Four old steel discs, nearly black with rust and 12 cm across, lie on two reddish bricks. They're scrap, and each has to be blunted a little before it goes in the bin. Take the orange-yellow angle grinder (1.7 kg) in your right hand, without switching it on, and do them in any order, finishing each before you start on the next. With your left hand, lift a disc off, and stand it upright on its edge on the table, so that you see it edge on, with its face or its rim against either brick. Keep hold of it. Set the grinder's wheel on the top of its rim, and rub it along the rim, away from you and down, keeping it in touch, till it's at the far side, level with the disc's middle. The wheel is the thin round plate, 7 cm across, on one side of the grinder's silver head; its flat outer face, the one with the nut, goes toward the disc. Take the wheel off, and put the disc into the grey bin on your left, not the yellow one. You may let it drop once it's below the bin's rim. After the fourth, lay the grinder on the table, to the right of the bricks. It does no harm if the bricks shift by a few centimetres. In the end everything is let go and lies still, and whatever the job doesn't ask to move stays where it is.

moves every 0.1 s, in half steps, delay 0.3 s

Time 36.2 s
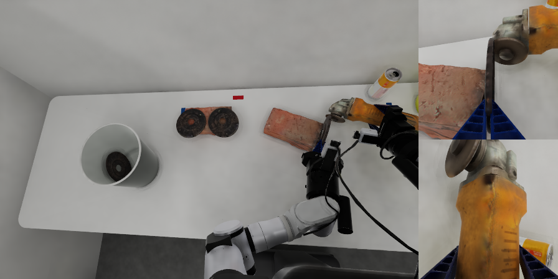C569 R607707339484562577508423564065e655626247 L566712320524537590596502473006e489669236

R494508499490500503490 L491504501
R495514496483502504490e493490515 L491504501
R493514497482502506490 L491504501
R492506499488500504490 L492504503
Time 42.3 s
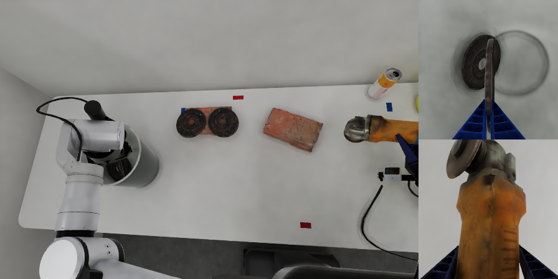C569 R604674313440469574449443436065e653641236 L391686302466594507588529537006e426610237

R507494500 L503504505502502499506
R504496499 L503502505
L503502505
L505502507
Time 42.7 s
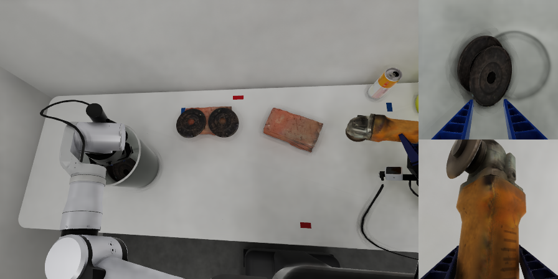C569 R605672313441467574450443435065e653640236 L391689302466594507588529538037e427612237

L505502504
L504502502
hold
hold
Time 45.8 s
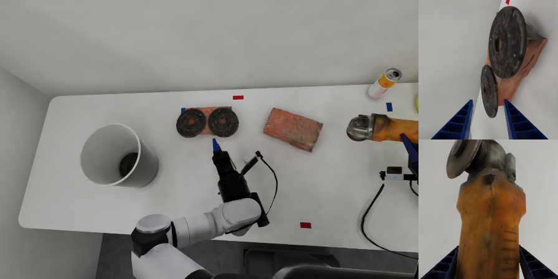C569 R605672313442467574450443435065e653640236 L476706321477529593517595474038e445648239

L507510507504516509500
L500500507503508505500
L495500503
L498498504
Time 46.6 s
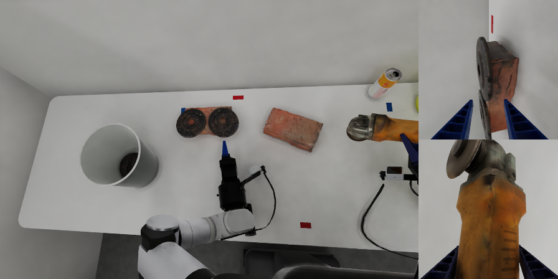C569 R605672313442467574450443435065e653640236 L482714322494523597501597477038e448650240

L497500517
L497504534
L495508548
L495508552
L494506546500500500500
L495506541
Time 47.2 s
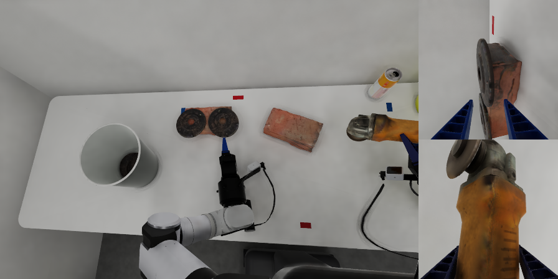C569 R605672313442467574450443435065e653640236 L482715327495522597501597478038e449650242

L495506528
L498504521
L498502511500500500462
L499500506500500500462
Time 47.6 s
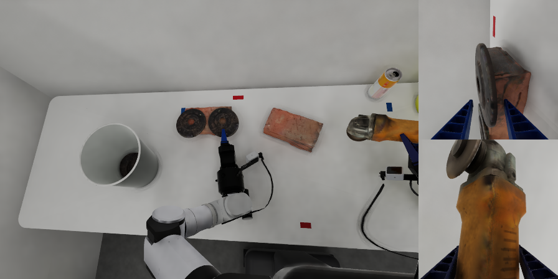C569 R605672313442467574450443435065e653640236 L481716335495522597501597478038e451650245

L498500501500500500476
L497502500499500498487
L497504500499500498487
L497504500498500501487
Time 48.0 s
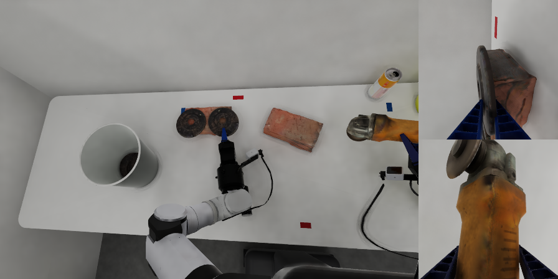C569 R605672313442467574450443435065e653640236 L481716337495522597501598478014e452651246

L497504500
L499504498
L499504498
L499504498
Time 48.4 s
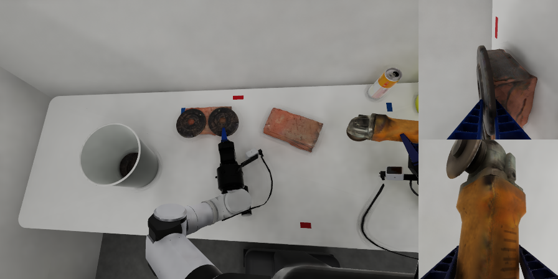C569 R605672313442467574450443435065e653640236 L481716337495522597501598478014e452650246

L503490500501500492490
L505476504507500485490
L523464501509500474490
L540460498508502467491
L573458492504506458494
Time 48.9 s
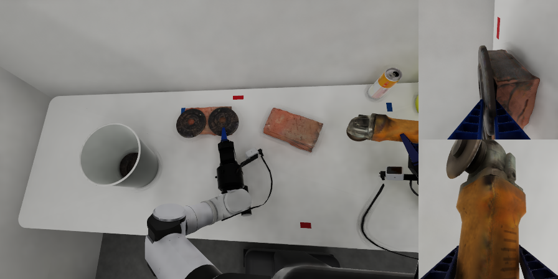C569 R605672313442467574450443435065e653640236 L481713338496520598506598480010e451650246

L591452490502506452495
L606450486499506450495
L614454481496508449495
L620456476493510449495e516522484
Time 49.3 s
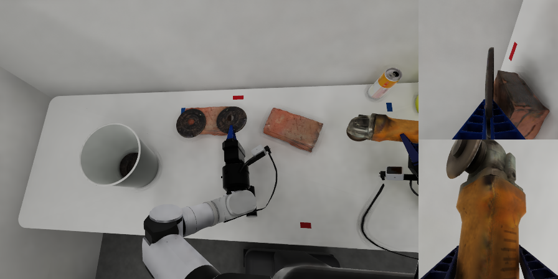C569 R605672313442467574450443435065e653640236 L494705336504517599533593483006e451650245

L620458472490510451495e521528481
L619464467488510452495
L622464468488510452495
L623470466484510453495
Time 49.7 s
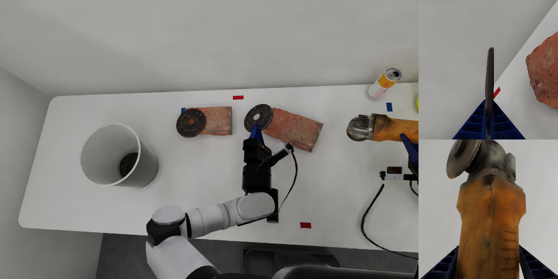C569 R605672313442467574450443435065e653640236 L515698332515519597559577476006e453652244

Re500506490 L625474465482508454495
Re502506489 L623482466482506454495e564542479
L622494468479504453495e572544471
L600524478474494460495
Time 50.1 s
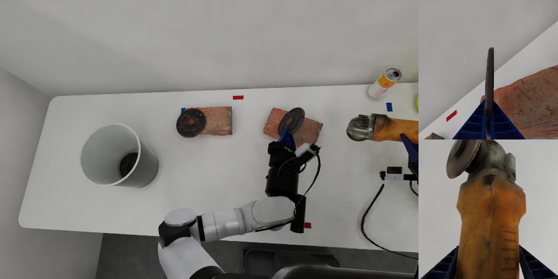C569 R605671312442466574450443434065e653640236 L543693324530523593581546462006e463659242

L590542488472488464495
L547558501477480475495
L507566510481474487495
R491504504 L479556515486476498495
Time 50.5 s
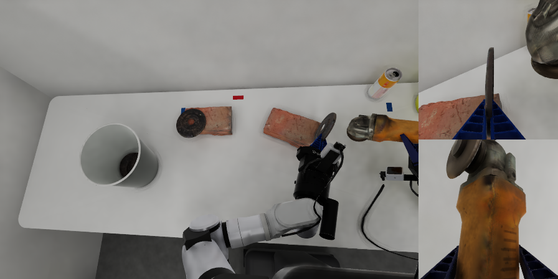C569 R605672312442467574450443435065e653641235 L566697318536529588591511459006e477666239

R482506506 L476536515493482500495
R468508510 L481524511498490501495
R462506515499498498490 L489520505
R464502515 L488520504e497494517
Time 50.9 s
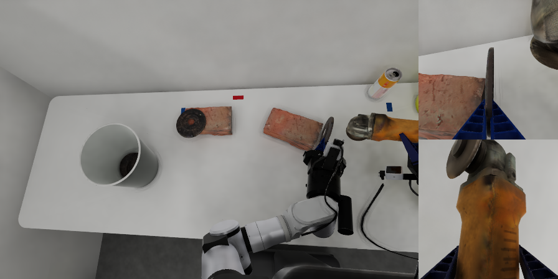C569 R604672313442467574450443435065e653641235 L566708320525537590596502472006e488669236

R474500511 L488518504e497494520
R485500506 L489510505
R493498505 L487508502
R500496503 L487508502
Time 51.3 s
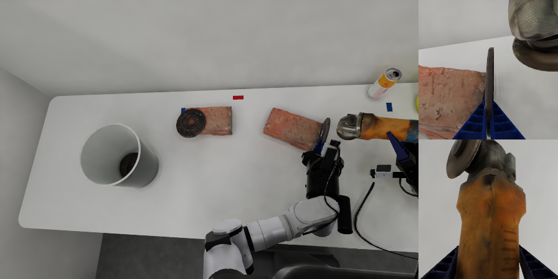C569 R598674315441468574450443435065e651643237 L566710321525536590596501473006e489668237

R500496503 L487508502
R498496504 L487508502
R498496504 L487508502
L487508502
L487508502
L487508502
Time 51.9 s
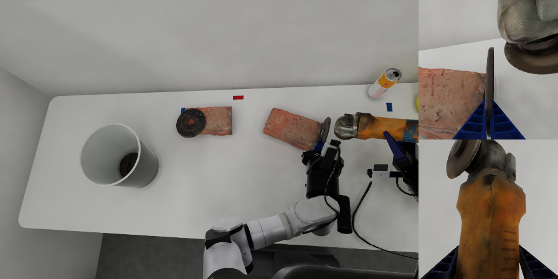C569 R597674316441468574450443435065e650643237 L566711321525536590596501473006e489668238

R487502502 L487508502
R473504504 L487508502
R469508505 L487508502
R475510506498498501490 L487508502
R486512505 L487508502
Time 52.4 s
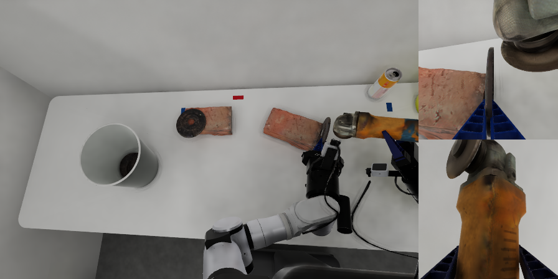C569 R595674316441468574449444435065e650644238 L566711321525536590596502473006e489668238

R494512502 L488508501
R505512514489502508490 L488508501
R515514524479504515490 L487508502
R518514529474504516490 L487508502
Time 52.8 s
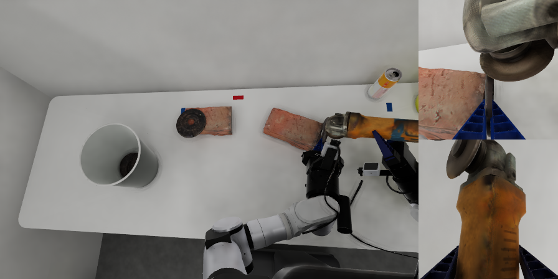C569 R591676317440468574450443435065e647646239 L566711321525536590596502473006e489668238

R518514529474506516490 L487508502
R518516529473506517490 L487508502
R519520526473506517490 L487508502
R516520523473506514490 L487508502
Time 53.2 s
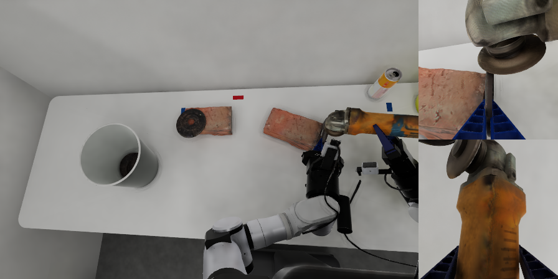C569 R594679323447475581456427448065e648645239 L566711321525536590596502473006e489668238

R516522523473508514490 L487508502
R515524521473508514490 L487508502
R513524518473506514490 L487508502
R510524517472506512490 L487508502
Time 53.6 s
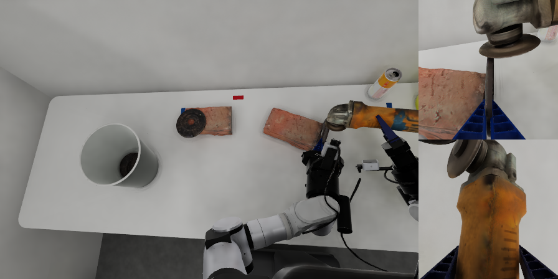C569 R597682328453483587462415463065e650642239 L566711321525536590596502473006e489668238

R510524517472508512490 L487508502
R509526513472508512490 L488508501
R508526511472508512490 L488508501
R507524510473508510490 L487508502
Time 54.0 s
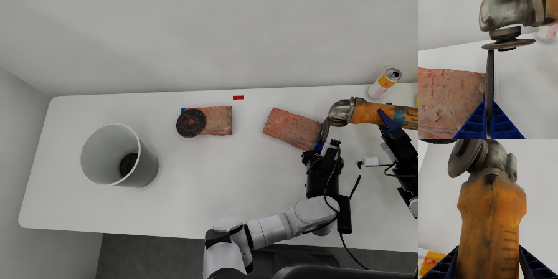C569 R600687333460496592471406484065e653639238 L566711321525536590596502473006e489668238

R504524509473506510490 L487508502
R503524508471506511490e511488492 L487508502
R503524508471508511490e511488495 L487508502
R502524503471508511490 L488508501
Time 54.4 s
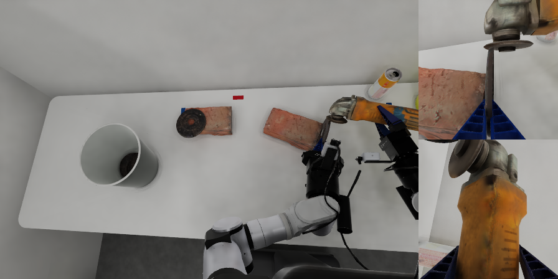C569 R603693336467512593479402506065e655636238 L566711321525536590596502473006e489668238

R500522503471506508490 L487508502
R497522502471506508490 L487508502
R497522502471506508490 L487508502
R496520501471504508490 L487508502
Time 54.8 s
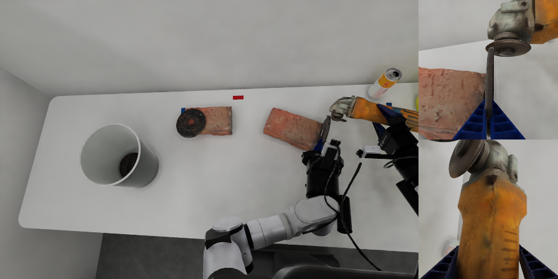C569 R605699338473533591490405531065e657632239 L566711321525536590596502473006e489668238

R496518501471504508490 L487508502
R493518500470504506490 L487508502
R493518500472504505490 L487508502
R492510499483500504490 L487508502
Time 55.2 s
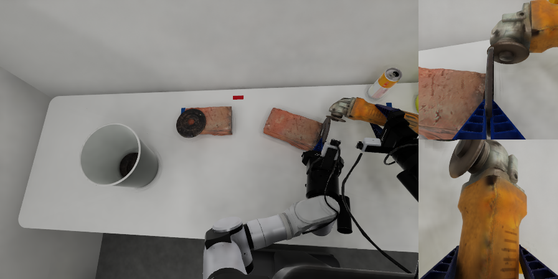C569 R606704338476550583499414552065e657627244 L566711321525536590596502473006e489668238

R492510499485500503490 L488508501
R495514496481502504490 L487508502
R494512499481500504490 L487508502
R493504500490498503490 L487508502
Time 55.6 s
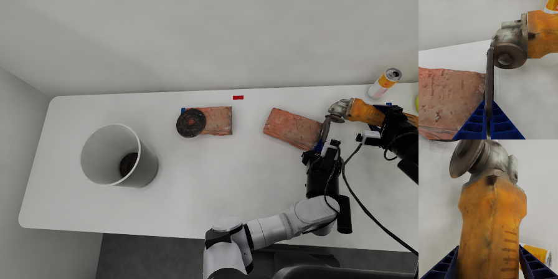C569 R606707338478562575505424565065e656621249 L566711321525536590596502473006e489668238

R493504500490498503490e496492508 L487508502
R493510497485502503490e492486516 L487508502
R492510499482502506490 L487508502
R491504501488498504490 L487508502
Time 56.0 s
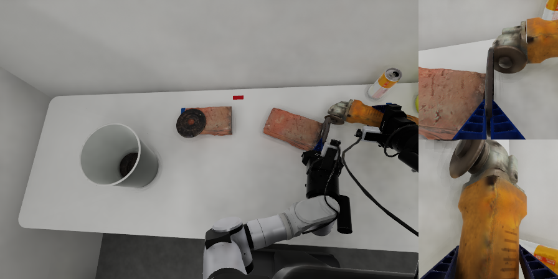C569 R607709338479569569507431572065e654617253 L566711321525536590596502473006e489668238

R491500501 L487508502
R493500500 L487508502
R493500500 L487508502
R492500499 L487508502
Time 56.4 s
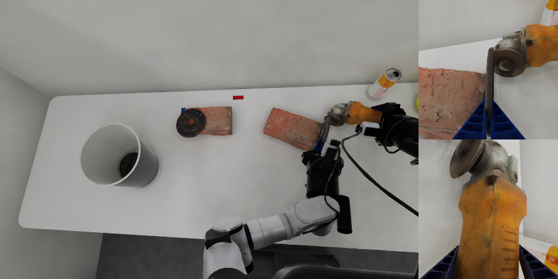C569 R607711338480576562510438578065e653614256 L566711321525536590596502473006e489668238

R492500499 L487508502
R492500499 L487508502
R494500499 L487508502
R494500499 L487508502
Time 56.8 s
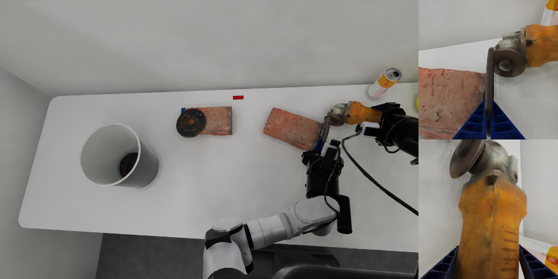C569 R607711338479576562510439578065e652614256 L566711321525536590596502473006e489668238

R494500499 L487508502
R496500498 L487508502
R506500508 L494502502
R514500517 L498498501500500500495
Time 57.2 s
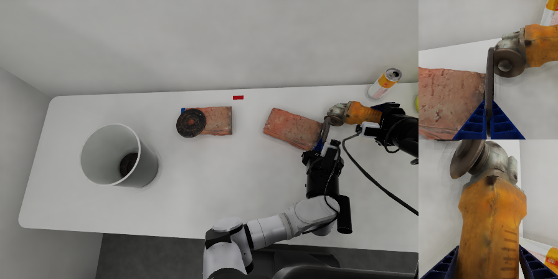C569 R606711338479575562510438578065e652614257 L566711321525536590596502473006e488668238

R516498516505500497490 L498474494496504491495
R518494514510502490490 L498450487491506484495
R516494508514500488490 L491416487487508478495
R510492503515498487490 L485396489483510476495e427478522
R511488502518498484490 L452386502482506481495e419466531
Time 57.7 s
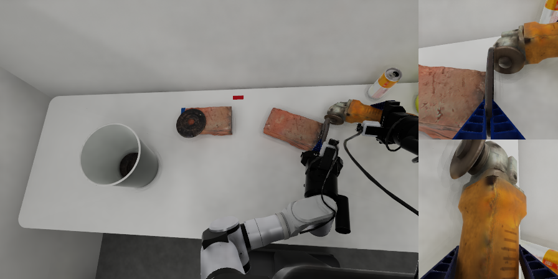C569 R608710340479574564507436576065e652615256 L565708319528539588596496471006e483667239

R511484502523496484490 L436382511482506486495
R510482497524494483490 L416392520485500493495
R511480495524494483490 L409402523487496499495
R510476493526494484490 L400416525489494505495
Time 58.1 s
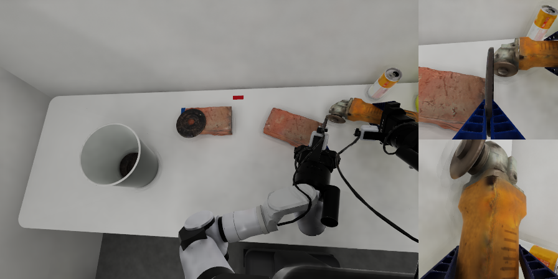C569 R608708341483566573496426567065e654619253 L556690318537550578593479469006e468661244

R510474493526494484490 L395418528491492509495e444446518
R510474490526494484490 L394426524491492511495e450448513
R510472490528494485490 L391428523491490511495
R508472487528494485490 L389434523492488513495
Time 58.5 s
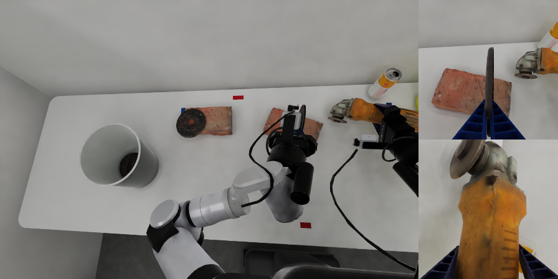C569 R608704339484556581483417554065e655623250 L537677321533559574594479474006e455650250

R506474484527494486490 L387436521492488516495
R504474482528492488490e507526468 L385440518493488517495
R506474481528492488490e507524468 L383440519493488517495
R510472483528492488490 L382444513490488517495
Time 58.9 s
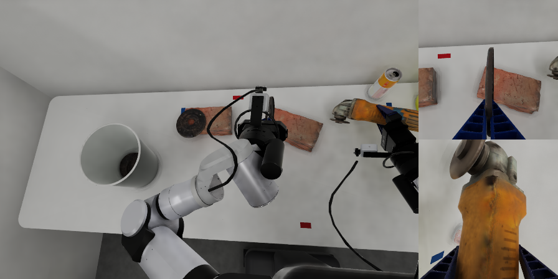C569 R607698336483539590470411533065e656628244 L511664324520570568598488484006e443636252

R511466485530492486490 L380444511491486519495
R508470480528492488490 L379450505491484519495e462414478
R508472477528492488490 L379452502490484517495e463408472
R508470477529490489490 L378454501489484520495
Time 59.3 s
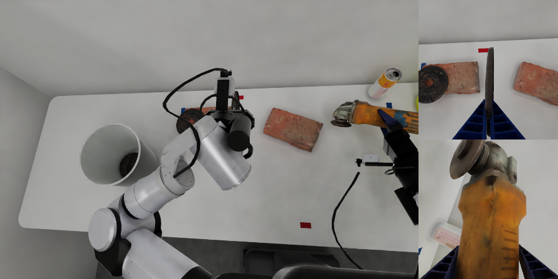C569 R605693332476524594459410512065e657631240 L486654326504578563600500493006e435621250

R509468479529490489490 L380460497488484518495
R509468479529490489490 L377466492487484516495e482430464
R508468477530488491490 L374470489487484516495e485426462
R509466474530488491490 L372480483486482515495
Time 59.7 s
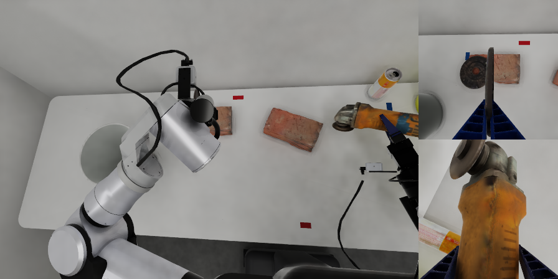C569 R604688327468509594451413491065e657634237 L461646325487583555599514503006e429605244

R510466473529490489490 L376490477485482513495
R510464473530490491490 L375500473485482510495
R510464473530488494490 L378508469484480509495e499462474
R511464475529488492490 L382528466485480506495e499470481
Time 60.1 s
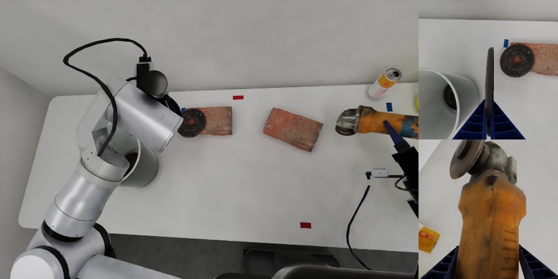C569 R603683322458494590446421470065e657635236 L435642321472586543596525513006e427594238

R511464475529488492490 L386542463483480504495
R510464476525488494490e499508491 L398564460483482500495
R509466479524490495490e500506493 L407576463486482498495
R516468484520494498490 L420594463488484496495
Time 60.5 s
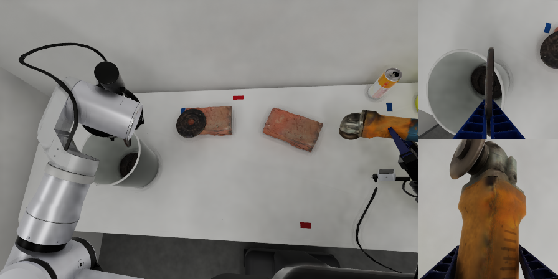C569 R603679317448484584445431453065e656636236 L414645315464588530593531521006e427590234

R514472485519494499490 L431604468489484495495
R510474486514494500490 L444610473491486494495
R509476489513496501490 L455612478494488495495
R511478495510500503490 L467602484497490495495
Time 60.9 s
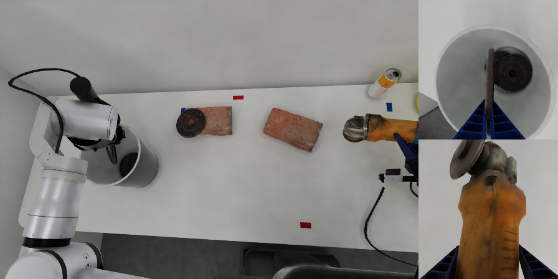C569 R604675313439476576446442439065e656637236 L394665307463592515590531530006e426598235

R509482499505502504490 L475592489498492497495
R506484498503502505490 L485568496500494497495
R509484499503502505490 L490554497500496497495
R510486500503502505490 L494528502500498500533
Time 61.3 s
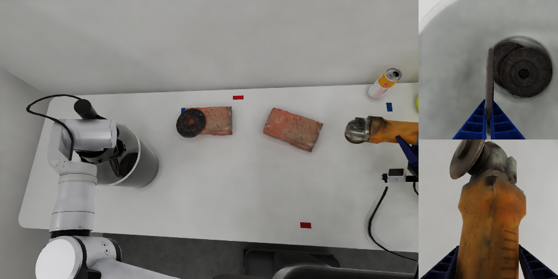C569 R604674312437474574447445435065e656637236 L386687303466594509589529536006e427609237

R510486500505502504490 L498510501500500500533
R506490498 L501500504500500500524
R503494498 L500500503500500500506
R502496499
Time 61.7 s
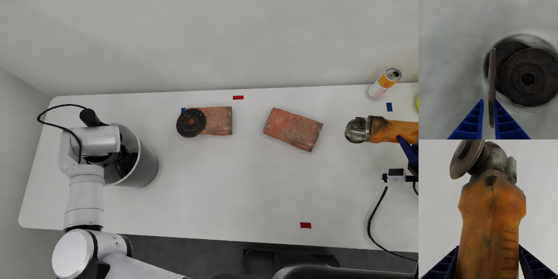C569 R604672312438473574447445435065e656637236 L385694302467594508588528538032e428614239

hold
hold
hold
hold
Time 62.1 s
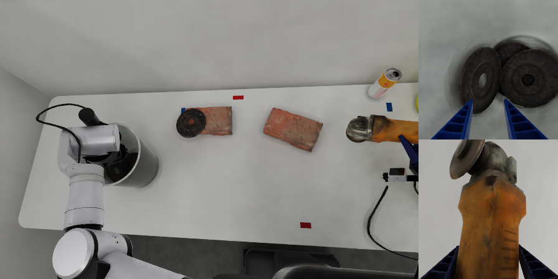C569 R604672312438472573447445435065e656637236 L385694303467594508588528538038e428614239

hold
L510476503499506508500
L518452504498510514500
L526426513497516520500
L533414523497520524500
L549406541500526532500
L559404552503528535500
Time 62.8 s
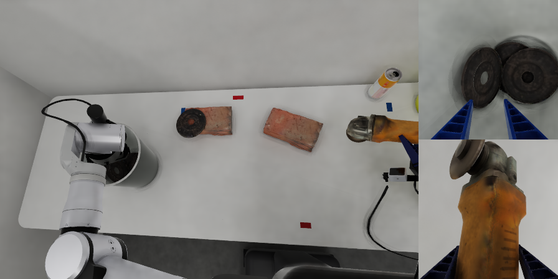C569 R605672312438471573447445435065e656637236 L388685304459591509587536532038e427610238

L570416561507532534500
L572428564508532536500
L579462557507534534500
L583486551510536532500
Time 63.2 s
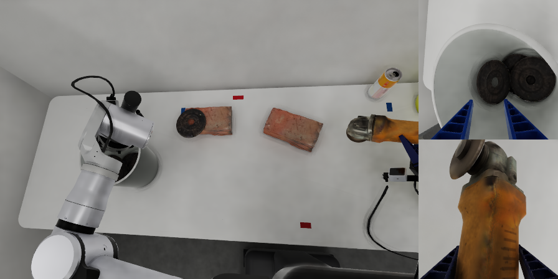C569 R605672312438471573447445435065e656637236 L399666314441578520580557517038e427605240

L581516535510536532500
L581534528509536530500
L579562515506538530500
L576574507506538530500
